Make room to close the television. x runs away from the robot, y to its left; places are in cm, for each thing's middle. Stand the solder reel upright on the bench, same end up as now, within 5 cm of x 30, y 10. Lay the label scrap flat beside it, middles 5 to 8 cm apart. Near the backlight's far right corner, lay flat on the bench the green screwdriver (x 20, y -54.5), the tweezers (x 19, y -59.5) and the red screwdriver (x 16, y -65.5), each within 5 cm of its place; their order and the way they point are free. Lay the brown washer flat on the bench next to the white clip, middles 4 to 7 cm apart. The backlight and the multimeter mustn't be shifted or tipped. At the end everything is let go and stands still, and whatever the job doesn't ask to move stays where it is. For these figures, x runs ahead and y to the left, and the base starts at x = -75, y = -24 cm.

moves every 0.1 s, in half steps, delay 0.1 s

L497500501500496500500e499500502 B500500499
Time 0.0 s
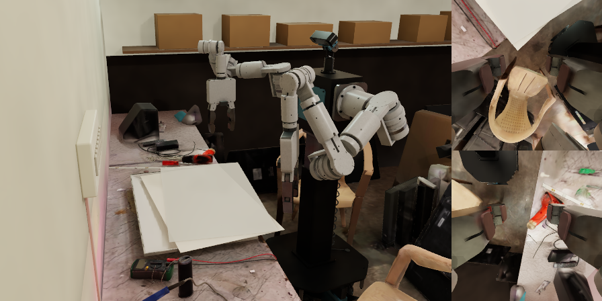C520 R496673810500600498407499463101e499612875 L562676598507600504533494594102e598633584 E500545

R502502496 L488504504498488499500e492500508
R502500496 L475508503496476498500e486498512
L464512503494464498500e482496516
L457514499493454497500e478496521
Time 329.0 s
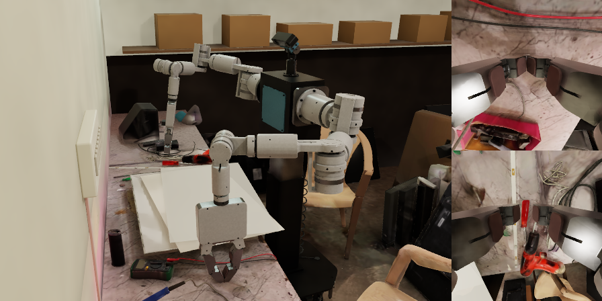C520 R422697793486599500498500600042e463594870 L499718541501600500597499524015e579608545 E500545

hold
hold
R500500500500500500505
hold
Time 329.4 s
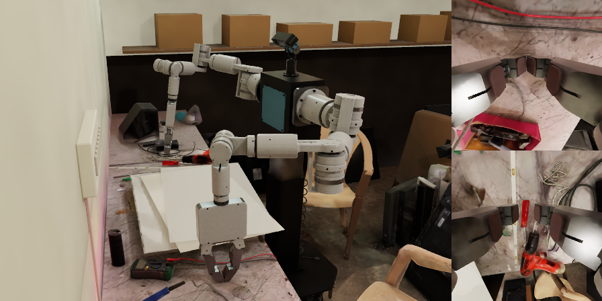C520 R422697793486599500498500600043e463594870 L499718541501600500597499524015e579608545 E500545

hold
R500500500500500500508
hold
R500512500500504500500
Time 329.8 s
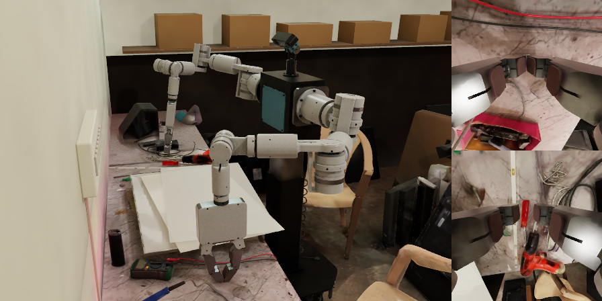C520 R422697793486599500498500600040e463594870 L499718541501600500597499524015e579608545 E500545

R501524498500508500507
R501528498500510500500
R501524498500510500500
R503524499500508500506
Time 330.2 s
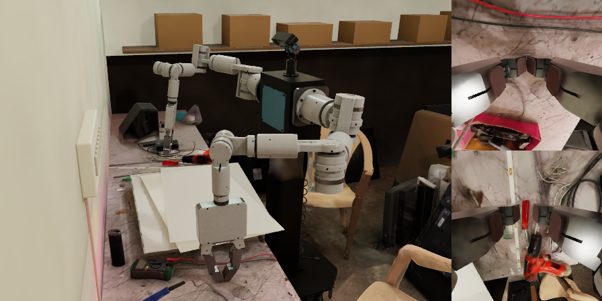C520 R421701792486599501505500600042e463595869 L499718541501600500597499524015e579608545 E500545

R503524499500508500500
R502522501500508500500
R500522500500506500500
R501520498500506500500
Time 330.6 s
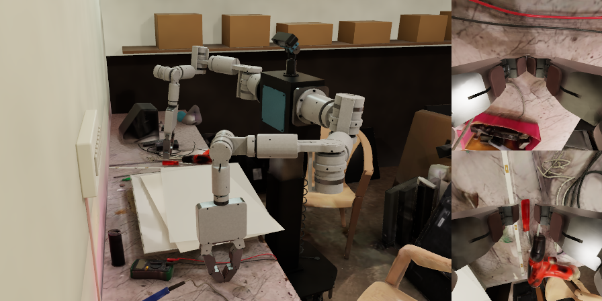C520 R421705792486599501511500599044e462597869 L499718541501600500597499524015e579608545 E500545

R503516499500506500505
R502510501
R500508500e498490495
R500512500500500500506e498490495
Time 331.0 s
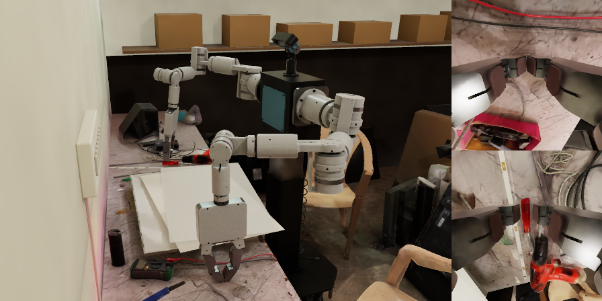C520 R422709792486599502514500599042e462598868 L499718541501600500597499524015e579608545 E500545

R500510500
R500510500
R500510500500500500506
R500510500
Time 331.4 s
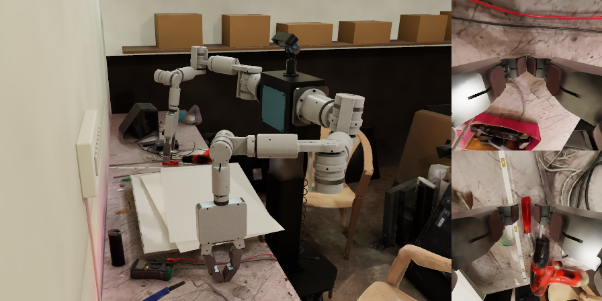C520 R422711792486599502513500599045e462597868 L499718541501600500597499524015e579608545 E500545

R500508500
R500504500
R502504501
R500506500
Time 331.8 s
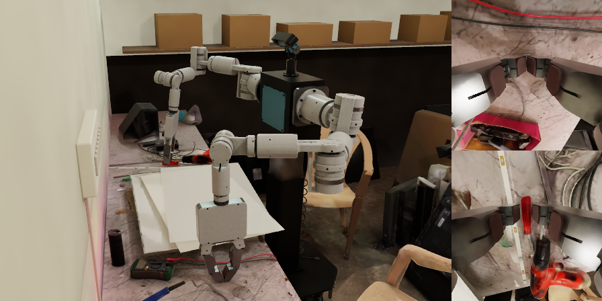C520 R422712792486599502513500599042e462597868 L499718541501600500597499524015e579608545 E500545

R500506500
R502506501
R499506502501502498505
R499504502
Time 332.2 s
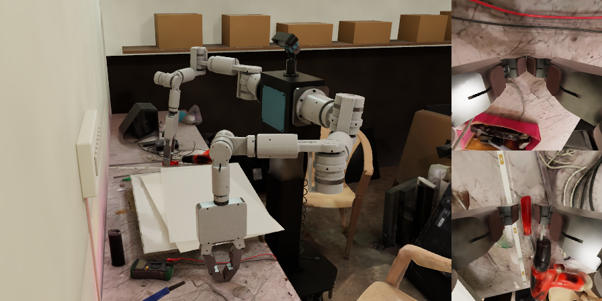C520 R422713792486599502514500599044e461598868 L499718541501600500597499524015e579608545 E500545

R500504500
R500506500500500500507e501490498
R500506500e501488498
R500504500
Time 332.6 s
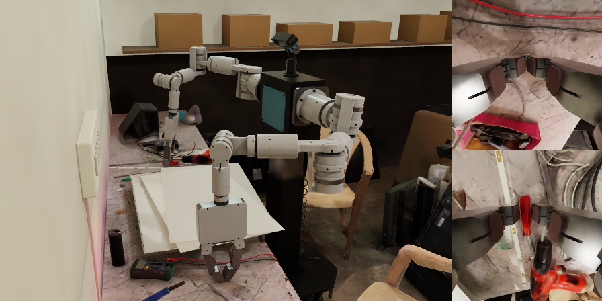C520 R422715792486599502514500599040e461597867 L499718541501600500597499524015e579608545 E500545

hold
R500504500
R500506500
hold
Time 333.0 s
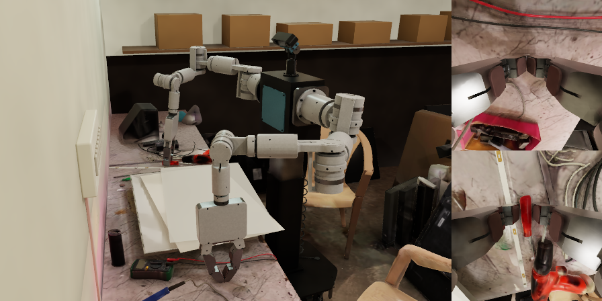C520 R422715792486599502514500599043e461597867 L499718541501600500597499524015e579608545 E500545

hold
hold
hold
hold
R500500500500500500482
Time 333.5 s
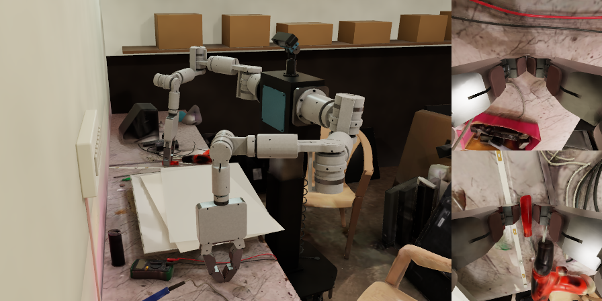C520 R422716791486599502514500599042e461597867 L499718541501600500597499524015e579608545 E500545

R500500500500500500482
hold
hold
hold
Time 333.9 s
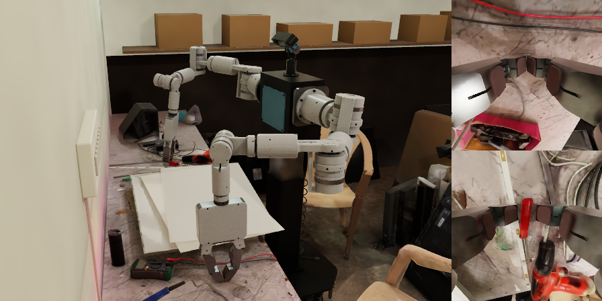C520 R422716791486599502514500599024e461597867 L499718541501600500597499524015e579608545 E500545

hold
R500498500500500500507
hold
hold
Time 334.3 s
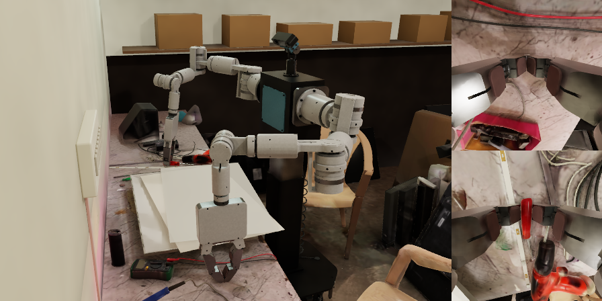C520 R422716791486599502514500599022e461597867 L499718541501600500597499524015e579608545 E500545

R500500500500500500506
hold
R501498498
hold
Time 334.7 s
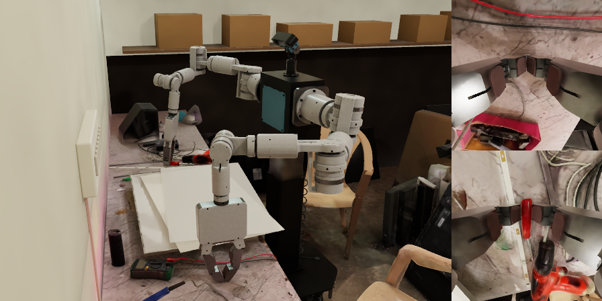C520 R422715791486599502514500599022e461597867 L499718541501600500597499524015e579608545 E500545

hold
hold
hold
hold
hold
hold
R500500500
R497502501
R500502500
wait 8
R500498500
R500494500
R496492500
R489492500
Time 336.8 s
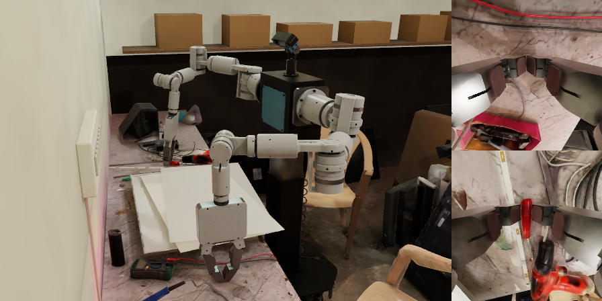C520 R422715792486599502514500599022e461597867 L499718541501600500597499524015e579608545 E500545

R487494499
R487494499
R487494499
R490494498
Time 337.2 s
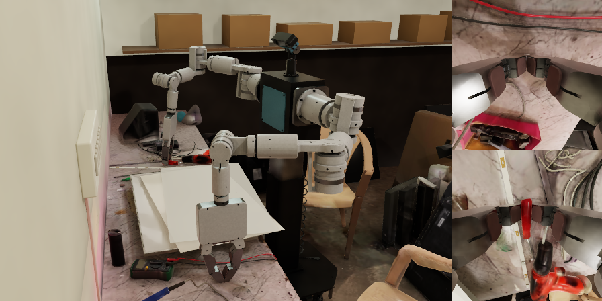C520 R419714792486599502514500599022e461596866 L499718541501600500597499524015e579608545 E500545

R486490498
R477486499
R481490499
R487488499
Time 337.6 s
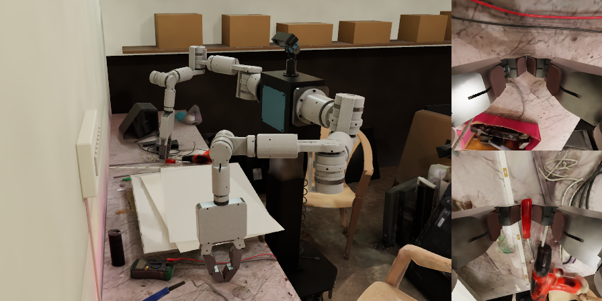C520 R416712792486599502514500599022e460596865 L499718541501600500597499524015e579608545 E500545

R487484499
R490490498
R496496498
R501498498
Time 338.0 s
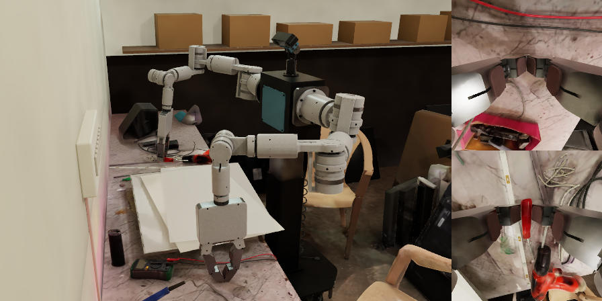C520 R414710792486599502514500599022e460595865 L499718541501600500597499524015e579608545 E500545

hold
R489498495
R478496491
R475494488
R475494488
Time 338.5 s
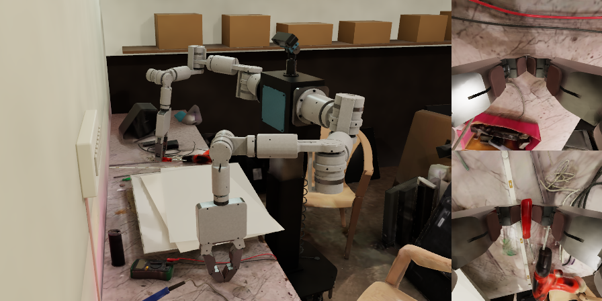C520 R411709790486599502514500599022e459595863 L499718541501600500597499524015e579608545 E500545

R484498491
R484498491
R478496491
R475496488
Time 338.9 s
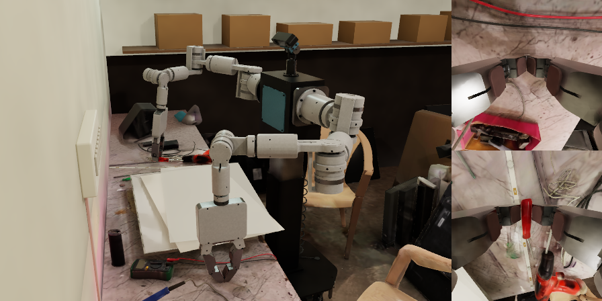C520 R406709788486599502514500599022e457595860 L499718541501600500597499524015e579608545 E500545

R475498488
R475498488
R482498491
R483498489499496502500
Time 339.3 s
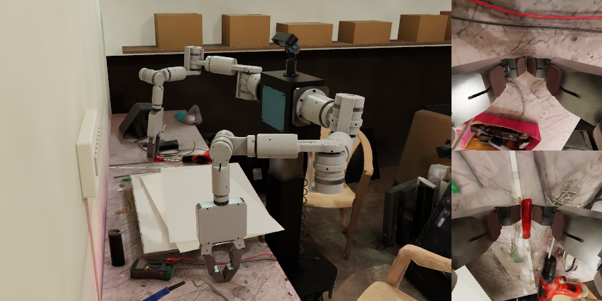C520 R402708786486599502514500599022e455596856 L499718541501600500597499524015e579608545 E500545

R479500487499494502500
R477500486500494500500
R476500486500494500500
R476500484499496502500
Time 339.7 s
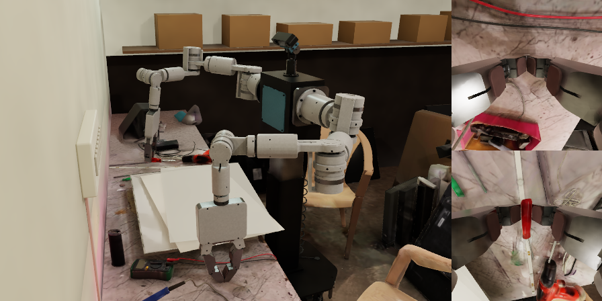C520 R397708784486599502510500599022e454596853 L499718541501600500597499524015e579608545 E500545

R477500486501496503500
R479500487502494501500
R480500485500494500500
R478502485499494502500
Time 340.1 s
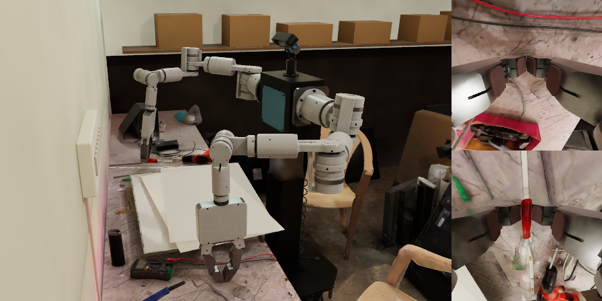C520 R392708782485599502506499600022e452596849 L499718541501600500597499524015e579608545 E500545

R476502484499494502500
R478502485500494500500
R478502485500494500500
R476502484499494502500
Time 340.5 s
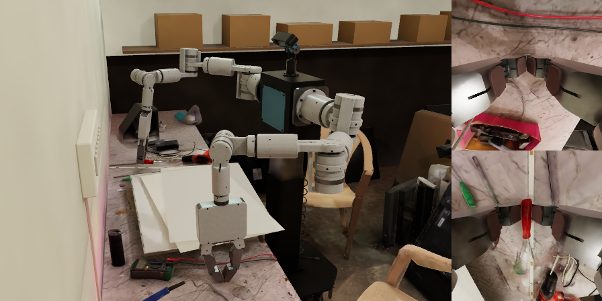C520 R388709779484599501502499600022e451597846 L499718541501600500597499524015e579608545 E500545

R476502484499494502500
R483502489
R484502487500496500500
R480502485500494500500
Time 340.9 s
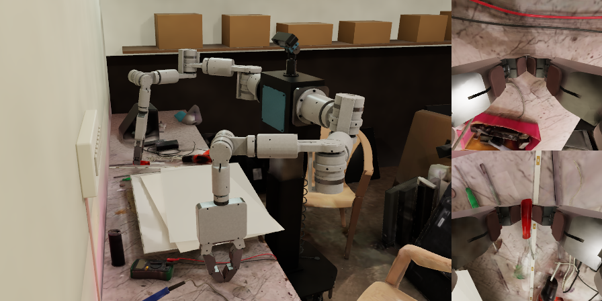C520 R383709776483599500498500600022e450598842 L499718541501600500597499524015e579608545 E500545

R476502484499494502500
R476502484499494502500
R478502485500494500500
R476502484499494502500
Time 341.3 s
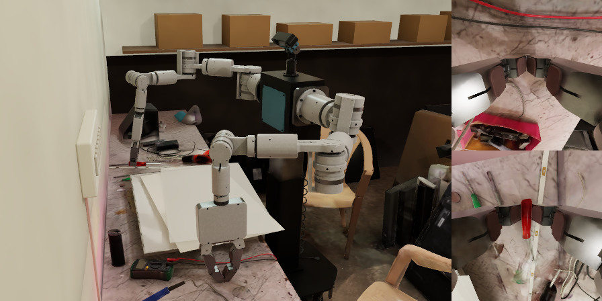C520 R378709773482598499493500600022e449599838 L499718541501600500597499524015e579608545 E500545

R476502484499494502500
R485502490
R484502487500496500500
R480502485502494501500
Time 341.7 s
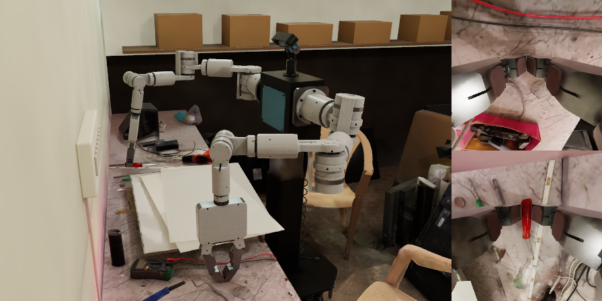C520 R373710770482598498489500599022e448600834 L499718541501600500597499524015e579608545 E500545

R481502484499494502500
R483500484
R483502489500496500500
R485502489
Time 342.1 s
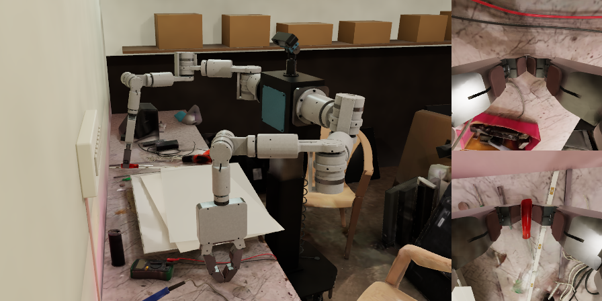C520 R369710768481598497485500599022e447600829 L500718541501600500597499524015e579608545 E500545

R487502490500496500500
R489500491
R489500491499498502500
R489500491
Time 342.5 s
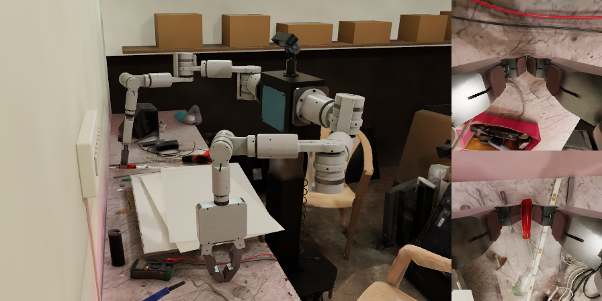C520 R366711766481598497483500599022e446601825 L500718541501600500597499524015e579608545 E500545

R493502495500496500500
R494500493
R491500494
R494500493
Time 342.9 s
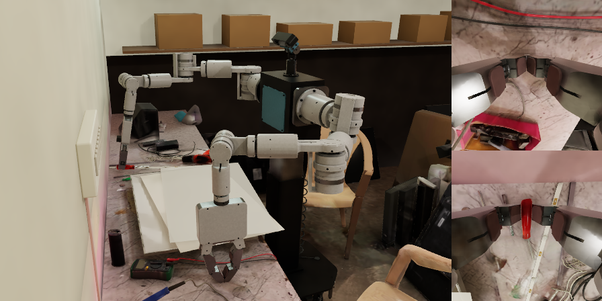C520 R364711765480598496481500598022e446601823 L500718541501600500597499524015e579608545 E500545

R495500496500498500500
R495500496
R495500496
R495500496500498500500
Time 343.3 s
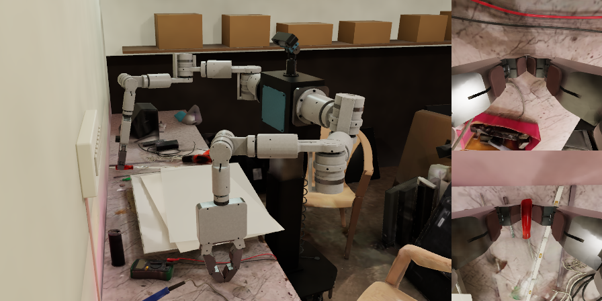C520 R363711764481598496480500598022e446601821 L500718541501600500597499524015e579608545 E500545

R495500496
R495500496
R497500497499498502500
R497500497
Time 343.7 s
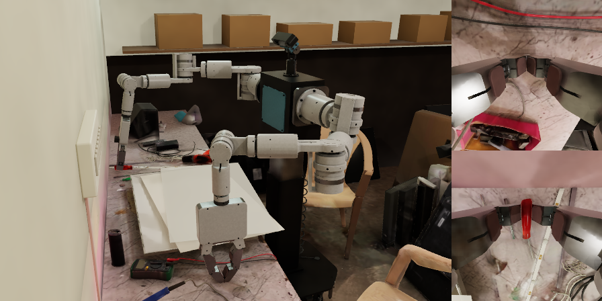C520 R362711763480598496479500598022e446601820 L500718541501600500597499524015e579608545 E500545

R496500498
R497500497
R496500498
R497502497
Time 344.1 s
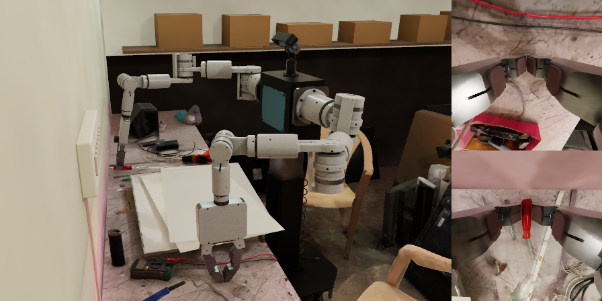C520 R361711763480598496479500598022e446601820 L500718541501600500597499524015e579608545 E500545

R495500496500498500500
R497500497
hold
hold
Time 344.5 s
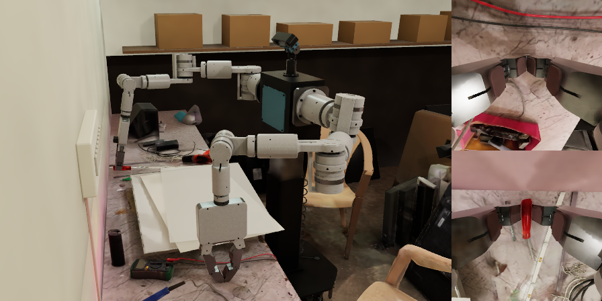C520 R360711762480598495478500597022e446601819 L500718541501600500597499524015e579608545 E500545

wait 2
R500504500
R500506500
R500508500
R500506500
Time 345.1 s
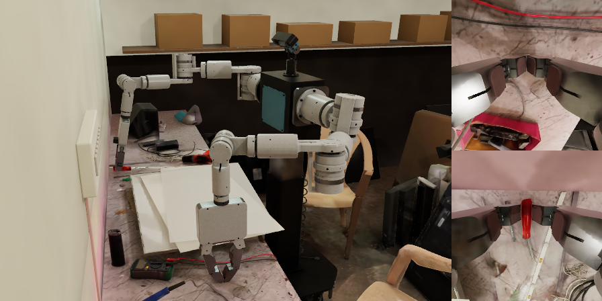C520 R360712762480598495478500597022e446602818 L500718541501600500597499524015e579608545 E500545

R500506500
R500506500
R500506500
hold
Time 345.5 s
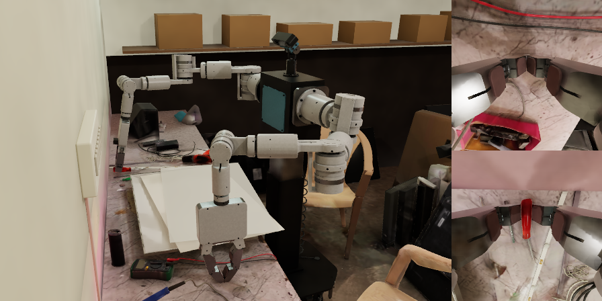C520 R360713762480598495478500598022e446602818 L500718541501600500597499524015e579608545 E500545

R500502500
R501504498
R500506500
R500504500
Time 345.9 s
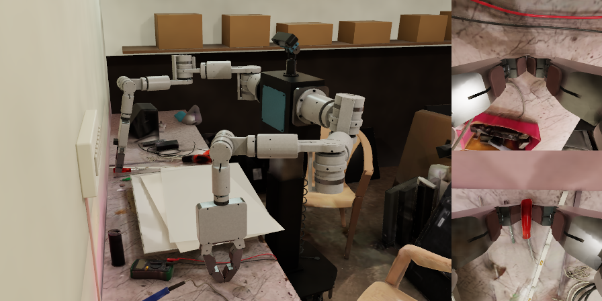C520 R360714762480598495478500597022e446603818 L500718541501600500597499524015e579608545 E500545

R500504500
R500504500
R502504501
R500504500
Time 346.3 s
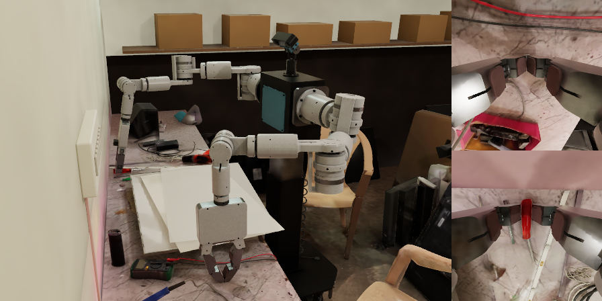C520 R360715762480598495478500597022e446603818 L500718541501600500597499524015e579608545 E500545

hold
hold
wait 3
R502502501500500500540
R502502501500500500540
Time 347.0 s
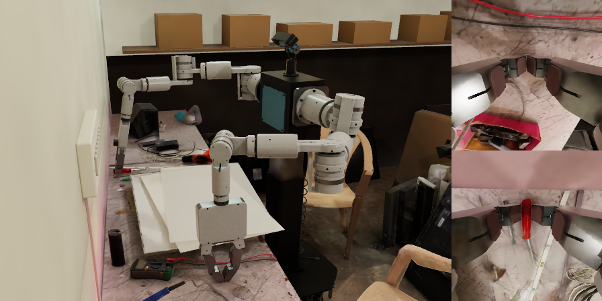C520 R360715762480598495478500598035e446603818 L499718541501600500597499524015e579608545 E500545

R500500500500500500525
R500498500500500500512
R500500500500500500505
hold
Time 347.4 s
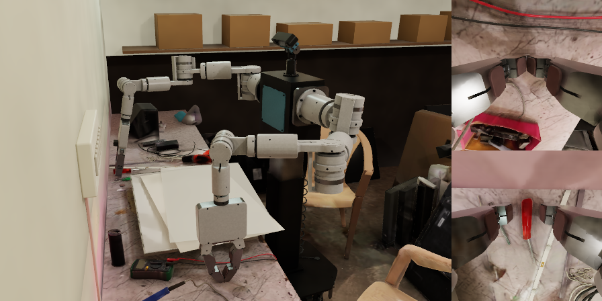C520 R360715762480598495478500598071e446604818 L499718541501600500597499524015e579608545 E500545

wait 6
R503500499
R506500496
R509500495
R509500493
R507500492
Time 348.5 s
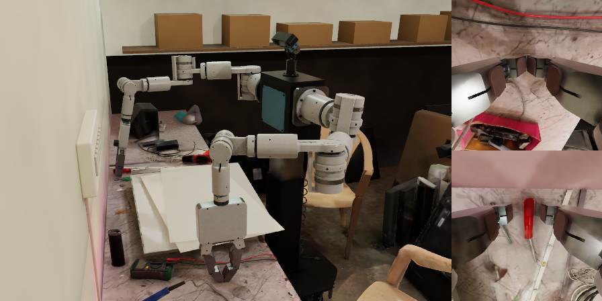C520 R361715760479598495478500598073e446604819 L499718541501600500597499524015e579608545 E500545

R507500494
R504492500
R500484504
R501478507
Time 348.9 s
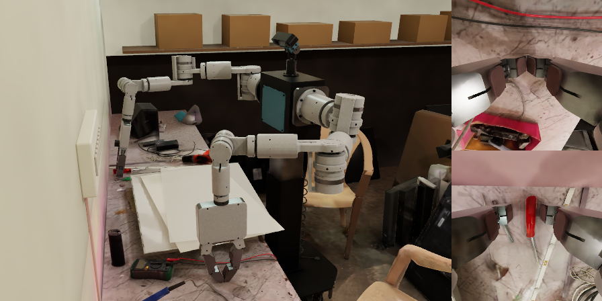C520 R362715760479598495478500598073e446603819 L499718541501600500597499524015e579608545 E500545

R505472504
R506472502
R505472504
R505470504
